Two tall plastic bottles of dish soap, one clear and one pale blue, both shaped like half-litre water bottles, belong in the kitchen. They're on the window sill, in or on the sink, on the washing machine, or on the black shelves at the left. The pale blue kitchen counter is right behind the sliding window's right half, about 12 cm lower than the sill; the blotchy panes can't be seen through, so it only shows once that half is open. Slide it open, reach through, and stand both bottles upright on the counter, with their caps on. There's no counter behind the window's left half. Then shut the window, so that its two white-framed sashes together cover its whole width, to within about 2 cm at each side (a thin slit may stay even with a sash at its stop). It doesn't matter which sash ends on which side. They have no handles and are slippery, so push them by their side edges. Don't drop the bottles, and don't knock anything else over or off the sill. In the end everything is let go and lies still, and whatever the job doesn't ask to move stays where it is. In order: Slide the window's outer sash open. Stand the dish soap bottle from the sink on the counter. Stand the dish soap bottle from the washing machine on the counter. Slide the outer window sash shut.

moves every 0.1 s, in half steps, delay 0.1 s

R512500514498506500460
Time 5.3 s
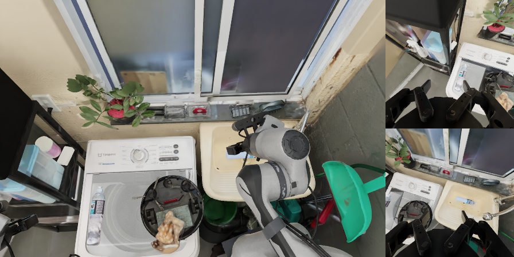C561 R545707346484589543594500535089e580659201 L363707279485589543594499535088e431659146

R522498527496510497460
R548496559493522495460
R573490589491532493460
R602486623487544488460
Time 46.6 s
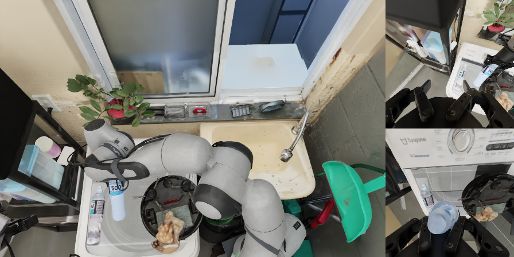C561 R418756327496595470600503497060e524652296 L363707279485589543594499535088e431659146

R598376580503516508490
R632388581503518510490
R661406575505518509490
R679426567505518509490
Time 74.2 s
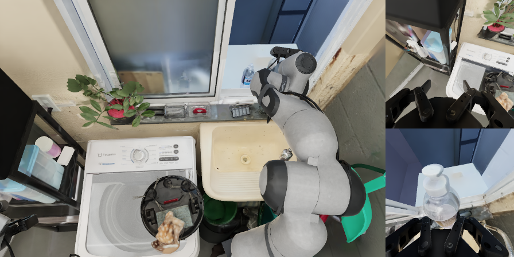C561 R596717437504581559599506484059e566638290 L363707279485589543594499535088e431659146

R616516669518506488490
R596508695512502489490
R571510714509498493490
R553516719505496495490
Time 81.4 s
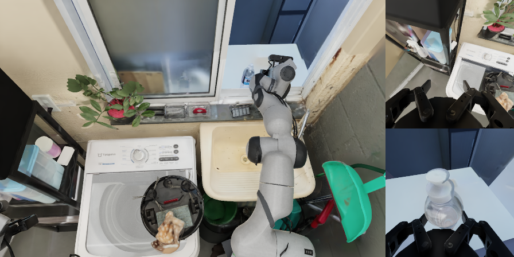C561 R617773493512574567598501482089e578707339 L363707279485589543594499535088e431659146

R486424438
R480400412
R473384391
R462368366494496501460
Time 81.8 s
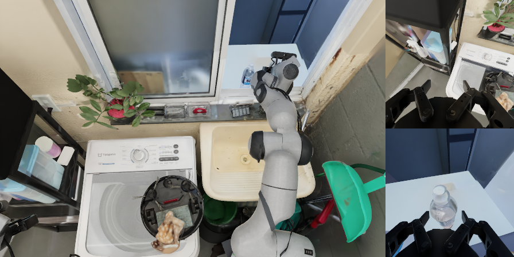C561 R618760489512572568598501481089e577691335 L363707279485589543594499535088e431659146

R453358346494496501460
R430360335492496501460
R411370328492494501460
R386386333490490499460
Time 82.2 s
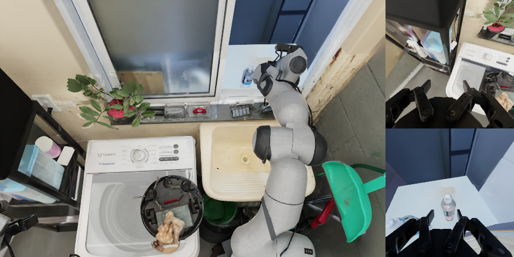C561 R609734474510572568599501484053e571663321 L363707279485589543594499535088e431659146

R372396341491486495460
R361408352489486492460
R353416363489486492461
R350422370489486494470
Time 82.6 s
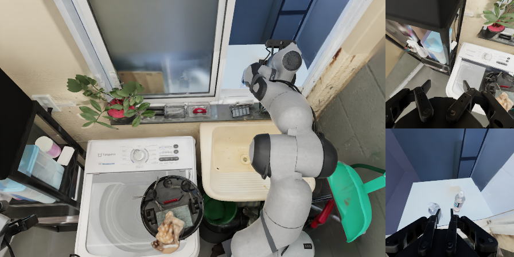C561 R590719461509573567600496491021e564647307 L363707279485589543594499535088e431659146

R351422377490486497479
R355422381490486497488
R359420384490484497500
R360418388490484497500
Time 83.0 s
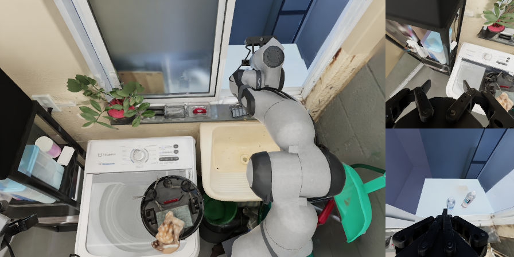C561 R562704447506576565600491502000e560638290 L363707279485589543594499535088e431659146

R359418392491484495500
R359418396493484495500
R354420401493484495500
R351422407493484495500
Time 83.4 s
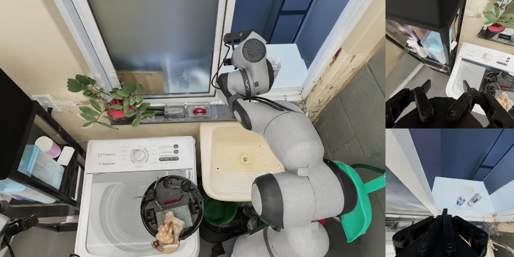C561 R539690435503577563599487511000e560634278 L363707279485589543594499535088e431659146

R350422415493484495500
R346420430495484495500
R342420444496484497500
R338422460500486500500
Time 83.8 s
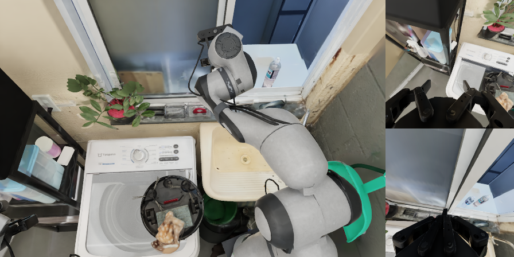C561 R517678425500578562597486519000e559633273 L363707279485589543594499535088e431659146

R336424471505488505500
R332428487511490510500
R328434501514492512500
R324438514516492512500
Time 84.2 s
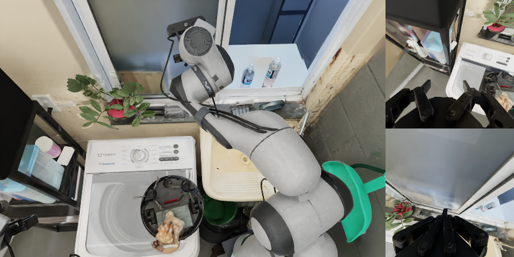C561 R488664420492574567596488525000e554634274 L363707279485589543594499535088e431659146

R319440524518492515500
R312442531518490515500
R308442534520490517500
R303450535524488519500
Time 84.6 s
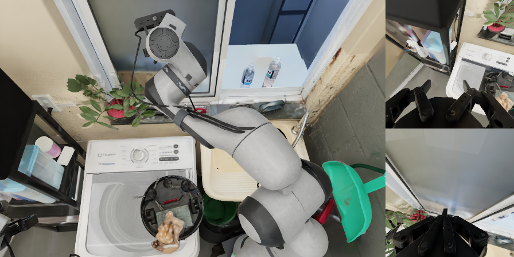C561 R462655421484566573596492528000e546637281 L363707279485589543594499535088e431659146

R297458535528488520500
R294474528533484523500
R291488522539482526500
R298502515543480526500
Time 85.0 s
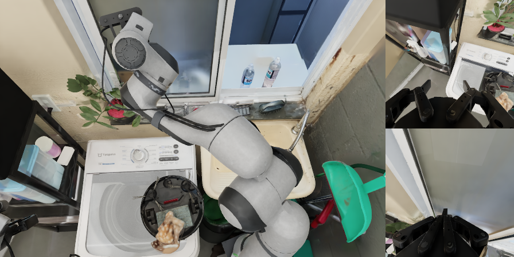C561 R437650423473552581594496533000e537642289 L363707279485589543594499535088e431659146

R307512512543480526500
R334520519537482523500
R356522531532486519500
R390524549522490513500
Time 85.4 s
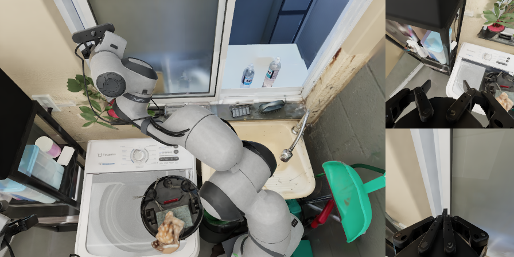C561 R412654424462533586591500541000e526650296 L363707279485589543594499535088e431659146

R415522563515494508500
R437516560509494505500
R450510552507496505500
R465504536506494503500
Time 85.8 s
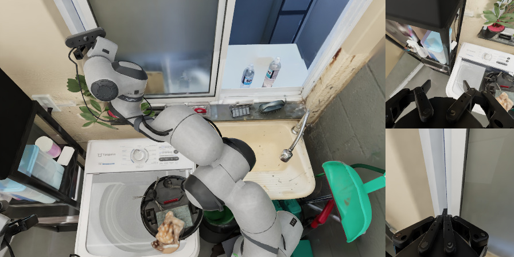C561 R403659433460528587591501541000e518661303 L363707279485589543594499535088e431659146

R473498519504494501500
R479496507504494501500
R482494500
R484498498
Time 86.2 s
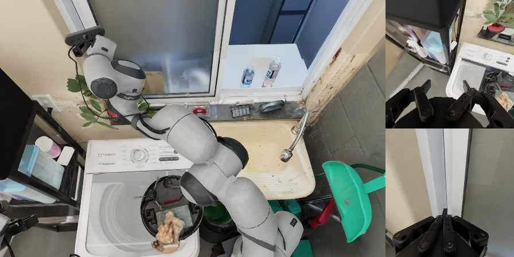C561 R402658435460526588591501541000e515666306 L363707279485589543594499535088e431659146

R486500496
R486504496
R490504497
R492502497
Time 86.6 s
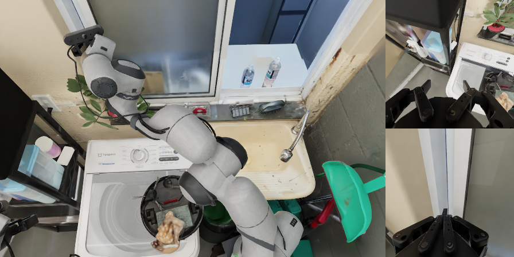C561 R400659434458526587590500543000e515667307 L363707279485589543594499535088e431659146

R496500497
hold
hold
hold
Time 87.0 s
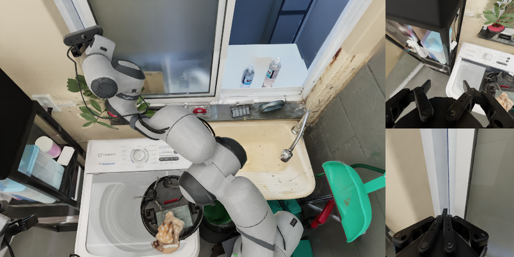C561 R400659434457526587590500544000e515667307 L363707279485589543594499535088e430659145

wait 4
L513496508505502493500
L524492515510506487500
L550482529520510474500
L573472542527516463500
L580468547532518460500
L576468547531518462500
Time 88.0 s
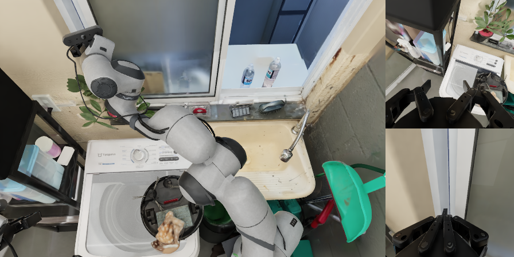C561 R400659434457526587590500544000e515667307 L372704284502585553594480529088e425660142

L562474537526516469500
L549480527521512477500
L530490516514508486500
L519494511509504493500
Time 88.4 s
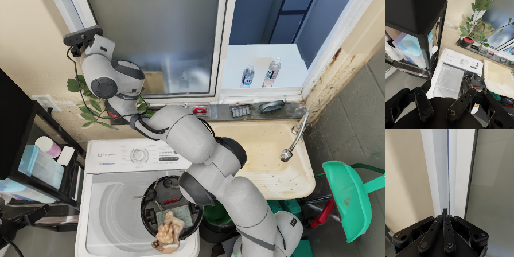C561 R400658434458525587590500544000e515667307 L378701288514580559592468522088e419661140

L511498506506504497500
L509500505506502497500
L507500505506502497500
L507500505506502497500
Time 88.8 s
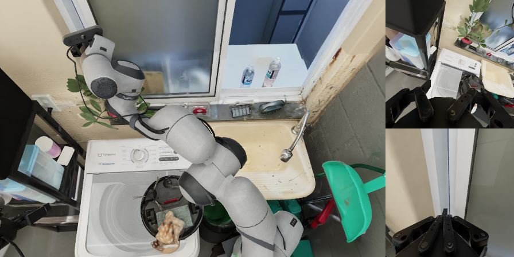C561 R400658434458525587590500544000e515667307 L378701288515579559592467521088e418661140

L508502503506502499500
L506502501
L504502501
hold
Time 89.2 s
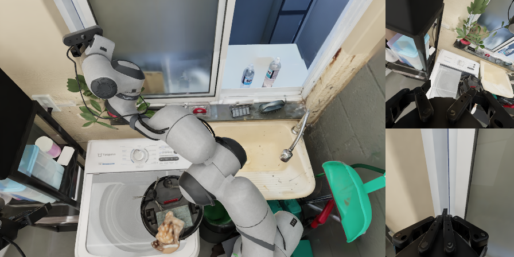C561 R400658434458525587590500544000e515667307 L379701289516578561592466520088e418662139

hold
hold
hold
hold
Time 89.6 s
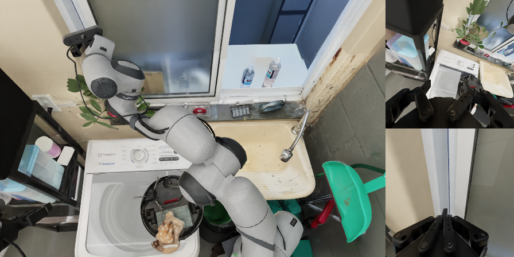C561 R400658434458525587590500544000e515667307 L379701289516577561592466520088e418662138

R500502512
R500502526
R499500538
R495498550
R489498551
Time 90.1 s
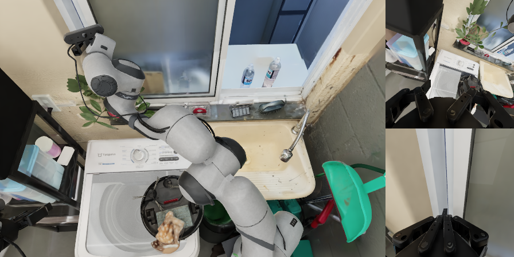C561 R401659437459528587590501543000e513672309 L379701289516577561592466520088e418662138

R489500549
R493500539
R498498532506498503500
R516496532506502503500
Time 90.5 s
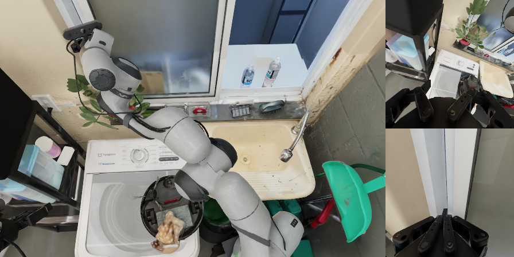C561 R398660440458528586590500543000e510681313 L379701289516577561592466520088e418662138

R532494535504504501500
R543486536504506501500
R550480533504506501500e522470503
R563478541504510499500
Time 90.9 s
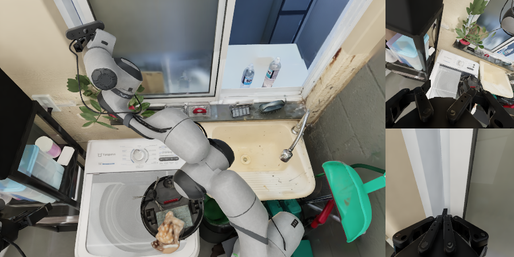C561 R400661442459528587590500543000e510684314 L379701289516577561592466520088e418662139

R578480551505512497500
R591480559505514497500
R604480565505518497500
R614480568505520495500
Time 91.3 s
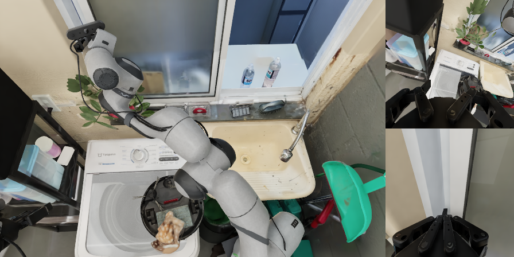C561 R400661442457528586590500544000e511682314 L379701289516578561592466520088e418662139

R623480572505522495500
R621480573505522495500
R619480573503522494500
R617480573503522494500
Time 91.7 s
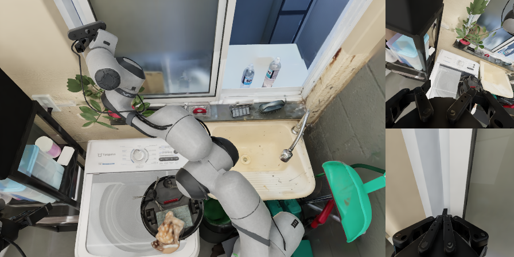C561 R401661442457528586590501544000e512678313 L379701289516578561592466520088e417662139

R615480572505522495500
R613478572505520495500
R611478574505520495500
R611478574505520495500
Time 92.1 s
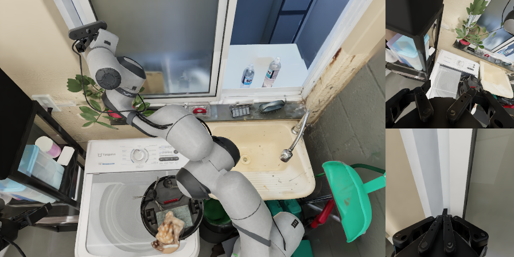C561 R401661442457529586590501544000e512677313 L379701289516578561592466520088e417662139

R611478574505522495500
R611478574505522495500
R623478572505526495500
R634480571503532494500
R651478565501540492500
R665478561497548492500
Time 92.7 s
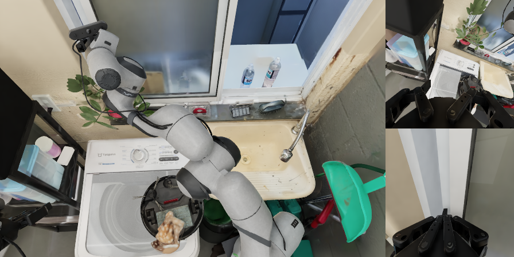C561 R403661442461529588591501541000e513674311 L379701289516578561592466520088e417662139

R674478556493554491500
R677476551489556490500
R677474547489556490500
R674472544489556490500
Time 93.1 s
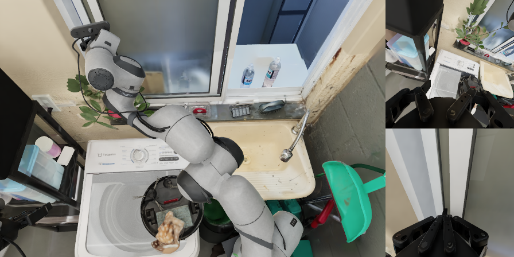C561 R412662442476535590597501526000e513670308 L379701289516578561592466520088e417662139

R672470540491556491500
R671470536493558493500
R673468534497558494500
R675468534501558494500
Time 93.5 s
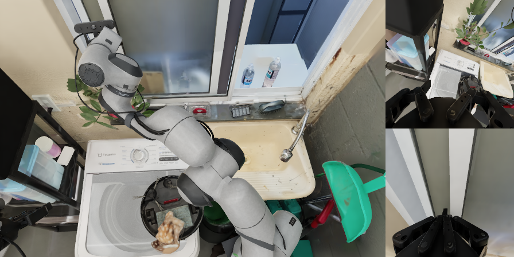C561 R421662442491541591600500510000e514667305 L379701289516578561592466520088e417662139

R679468533503548494500
R683470531503540494500
R692472530503532492500
R700474528503528492500
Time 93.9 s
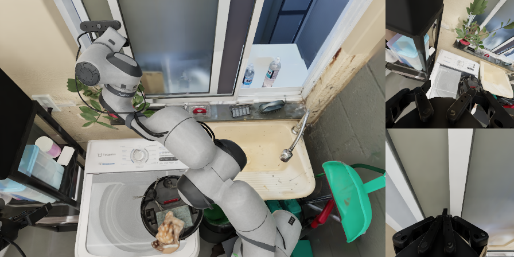C561 R430662442499541591600501501000e516662303 L379701289516578561592466520088e417662139

R704476526503526492500
R709478525503524494500
R709480523503522494500
R709480521503522494500
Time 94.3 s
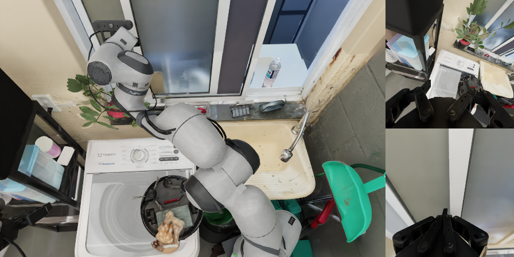C561 R441662443500541591600500500000e523654298 L379701289516578561592466520088e417662139

R707482520503520494500
R707482520503520494500
R703482518503520494500
R703482518503520496500
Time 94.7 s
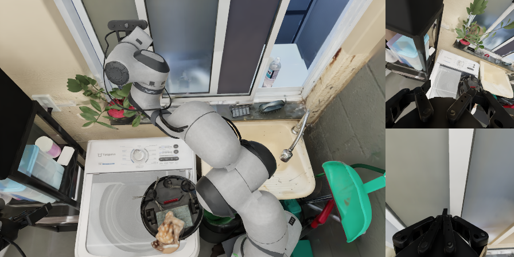C561 R452662443501541591600500499000e529648295 L379701289516578561592466520088e417662139

R701482518501520496500
R699482517501520496500
R699482517503518494500
R700482515503518494500
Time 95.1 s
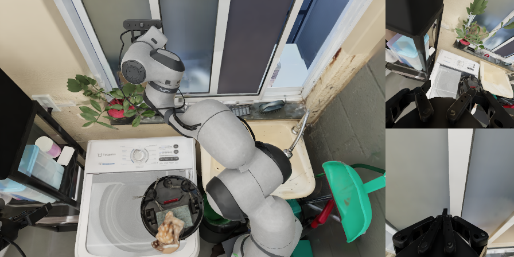C561 R464662444501541591600500499000e535643291 L379701289516578561592466520088e417662139

R700482515503518494500
R700482515503518496500
R700480515503518496500
R700480513503518494500
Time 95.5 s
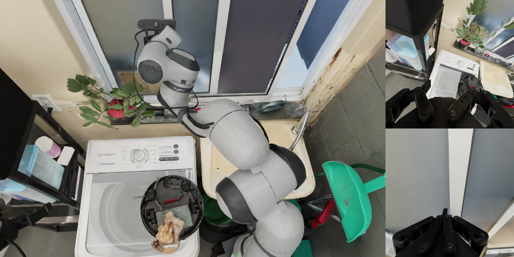C561 R476662444501541591600501499000e542640288 L379701289516578561592466520088e417662139

R700480513503518494500
R700480513503518494500
R700480513501518494500
R700480511501518492500
